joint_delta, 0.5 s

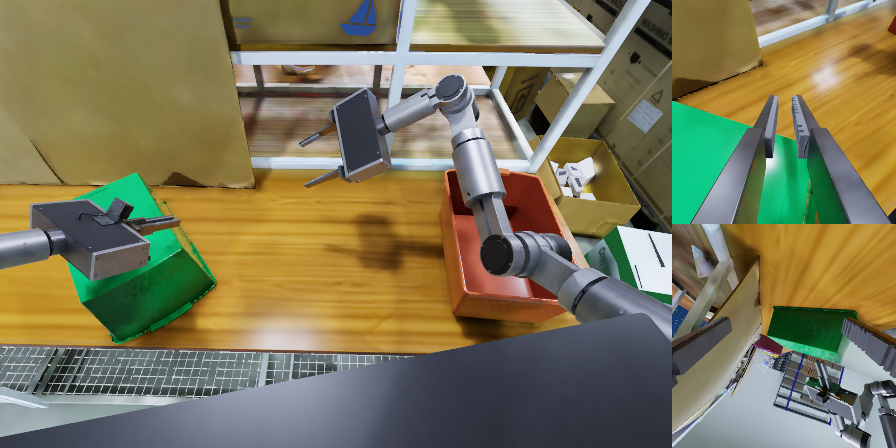R joints 155 -98 -76 -44 36 91 86, 667 -44 196, 22 78 -58, -94 2 -34, 92. L joints -103 -68 116 -134 -30 78 -3, 566 230 184, 59 -55 -60, -69 -73 -1, 12. Torso joints 654. Base. Head -10 52. Camera 143 -10 655, 60 -11 -79, -18 -98 0

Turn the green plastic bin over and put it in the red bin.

L500500500500500500500501 B506525512 E500499
